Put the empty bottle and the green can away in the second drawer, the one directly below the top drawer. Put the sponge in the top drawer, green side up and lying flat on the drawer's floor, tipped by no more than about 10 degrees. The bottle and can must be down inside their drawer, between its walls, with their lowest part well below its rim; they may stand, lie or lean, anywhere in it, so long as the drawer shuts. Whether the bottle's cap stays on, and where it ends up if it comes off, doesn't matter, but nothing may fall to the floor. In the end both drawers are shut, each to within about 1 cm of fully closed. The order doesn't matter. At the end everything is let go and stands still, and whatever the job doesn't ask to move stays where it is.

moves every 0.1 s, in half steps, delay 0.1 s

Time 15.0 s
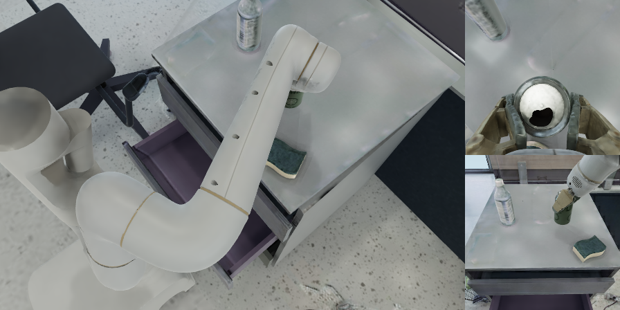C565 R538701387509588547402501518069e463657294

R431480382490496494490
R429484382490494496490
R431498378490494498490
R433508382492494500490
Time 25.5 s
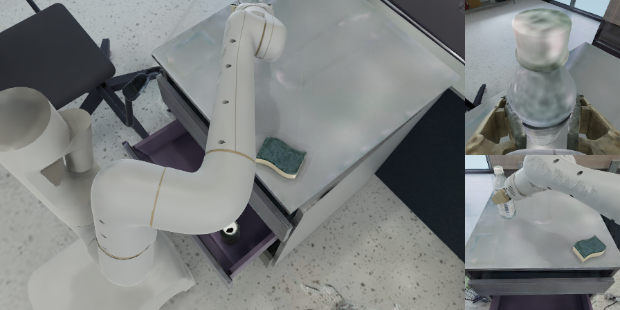C565 R517700447502554584400499503070e475659307

hold
hold
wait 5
R498502466496506514490
R496506432494510526490
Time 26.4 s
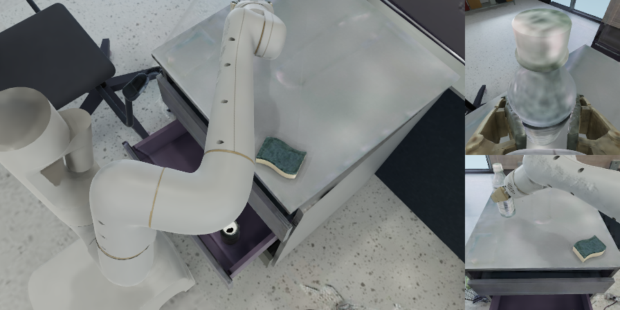C565 R516700445500555583400494504070e472658304

R497510394490518534490
R493514372488522540490
R489512364488524540490
R485514362486528540490
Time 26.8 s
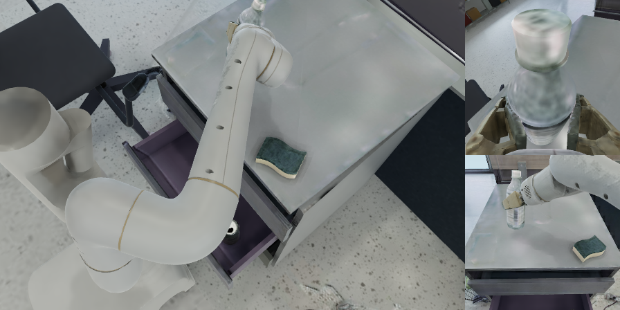C565 R513702421495561579407467519070e461656294

R477516364486530538490
R475516366486530538490
R471520370486530538490
R467524376486532536490
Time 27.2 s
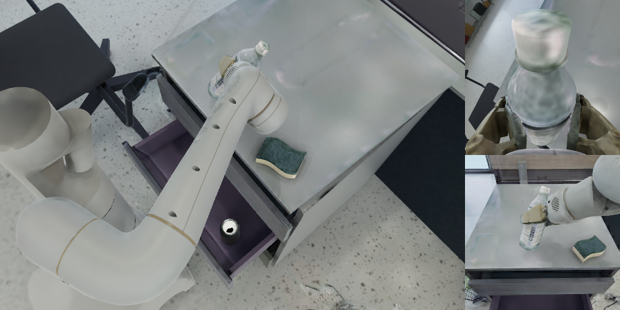C565 R506705394491567574427445541070e443654284

R463532380486532536490
R461538386486532538490
R461546396486532538490
R460548402486530538490
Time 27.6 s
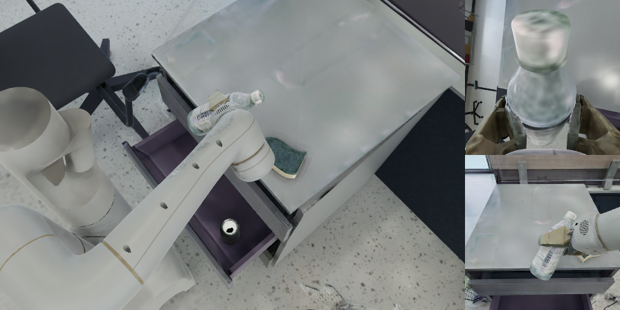C565 R496712372488571569456434560070e428653280

R460556410486528540490
R464562420488528542490
R468572432488526544490
R470578438488524544490
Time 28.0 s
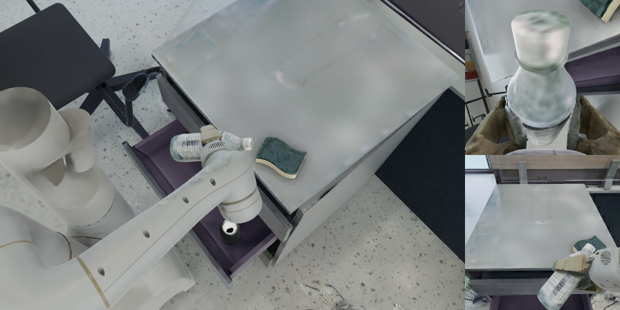C565 R488724356479572566490431572070e422653279

R476588452490522546490
R480596460490522548490
R484608474490520548490
R490618484492518548490
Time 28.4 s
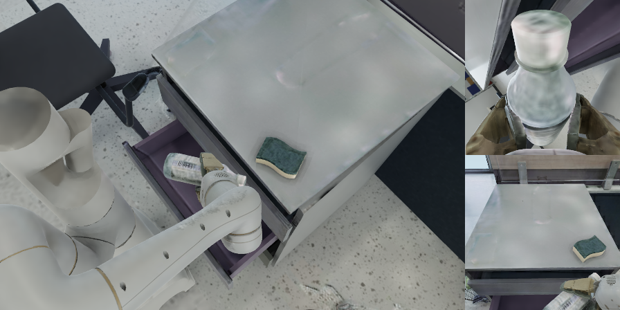C565 R483741349466568565523439576070e431655278

R490628500492518548490
R490636512490518548490
R486638524490518542490
R484636532490518536490
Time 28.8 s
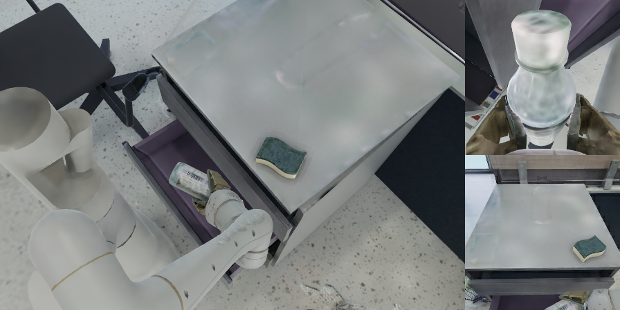C565 R483767351456560567551455574070e455661278

R476632540488518530490
R472630548484520526490
R466620550482518518490
R464610552480518512490
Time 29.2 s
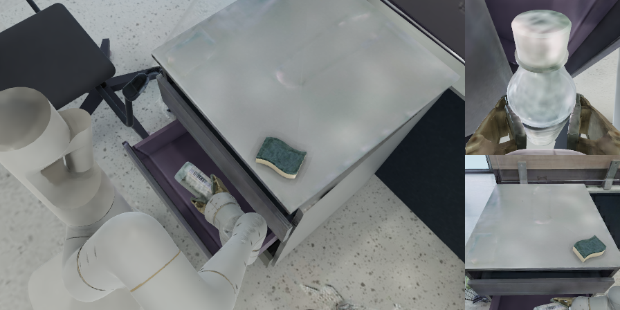C565 R480792361457560567568472568070e477672281

R460596548476518504490
R458586544474516498490
R460572536474514494490
R462564532476514492490
